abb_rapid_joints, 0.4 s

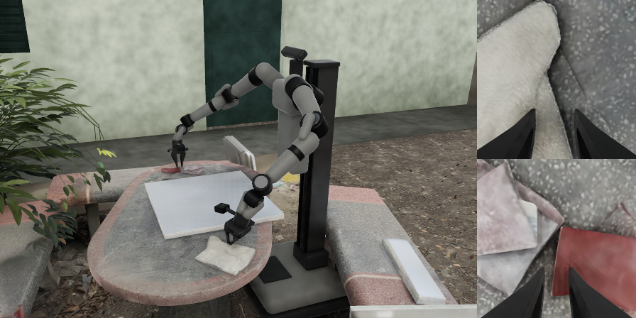R joints -37 49 -41 -44 -6 -29 -65, 440 -407 24, 2 35 -94, 100 -1 1, 21. L joints -35 66 -54 -74 24 8 -44, 419 407 24, 21 -31 -93, -83 -56 0, 33. Camera 854 1707 839, -31 -89 -34, -94 33 0
T_ROB_R: MoveAbsJ [-36.8,48.9,-40.7,-43.7,-6.0,-29.5,-64.6], vmax, fine, tool0;
T_ROB_R: g_MoveTo 21.3;
T_ROB_L: MoveAbsJ [-34.6,65.9,-53.9,-74.3,23.7,7.7,-44.5], vmax, fine, tool0;
T_ROB_L: g_MoveTo 32.7;

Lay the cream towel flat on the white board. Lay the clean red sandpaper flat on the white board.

T_ROB_R: MoveAbsJ [-36.9,48.6,-40.9,-43.5,-6.5,-29.5,-64.3], vmax, fine, tool0;
T_ROB_R: g_MoveTo 0.0;
T_ROB_L: MoveAbsJ [-34.1,65.4,-53.5,-73.3,23.3,6.8,-44.9], vmax, fine, tool0;
T_ROB_L: g_MoveTo 0.0;
